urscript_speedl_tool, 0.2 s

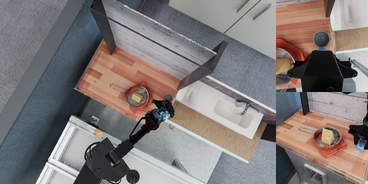R 101 859 19, 9 99 15, 82 1 -58, 22. Camera 902, 0 100 9, 100 0 0

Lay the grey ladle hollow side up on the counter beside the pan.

speedl(in_tool([0.051, -0.111, -0.048, 0.04, -0.04, -0.04]), a=5)
rq_move(218)
